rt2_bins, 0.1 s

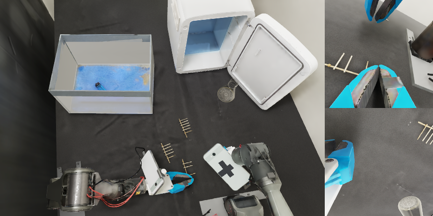R 172 -282 44, 10 8 -99, 71 70 13, 12. L 82 -148 19, 23 -89 -40, -83 -39 40, 0. Camera 20 -30 968, 36 1 -93, 7 -100 1

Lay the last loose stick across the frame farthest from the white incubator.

0 130 117 128 124 129 140 230 128 128 128 128 128 128 255
